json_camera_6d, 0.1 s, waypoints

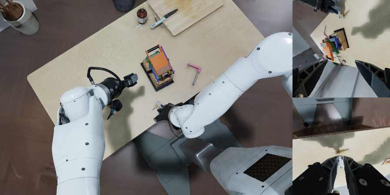R 70 48 847, -33 -12 94, -85 46 -24, 10. L -76 -76 683, 41 -41 82, -84 18 51, 77. Camera 903, 0 -17 -99
{"right": {"position": [0.070, 0.048, 0.847], "rotation": [0.407, 0.878, 0.251, -0.853, 0.464, -0.239], "gripper": 0.010}, "left": {"position": [-0.076, -0.076, 0.683], "rotation": [0.359, 0.893, 0.272, -0.840, 0.182, 0.510], "gripper": 0.077}}

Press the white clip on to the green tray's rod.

{"right": {"position": [0.078, 0.030, 0.824], "rotation": [0.300, 0.949, 0.102, -0.857, 0.315, -0.409], "gripper": 0.000}, "left": {"position": [-0.076, -0.076, 0.683], "rotation": [0.354, 0.895, 0.271, -0.842, 0.178, 0.510], "gripper": 0.078}}
